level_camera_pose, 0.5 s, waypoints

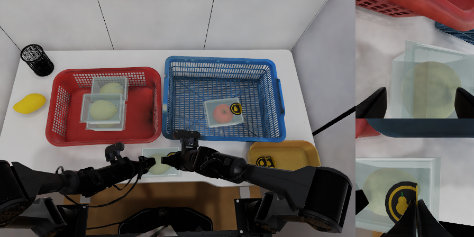R 25 797 189, -30 92 25, 95 30 5, 1. L -86 837 186, 60 70 40, 74 -67 6, 65. Camera 902, 3 92 39, 100 -3 0
R506699297470592525595530505001 L479709296560570540574433506065

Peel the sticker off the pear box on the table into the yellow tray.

R507693297469592525595530506000 L478710296559571538576435506064
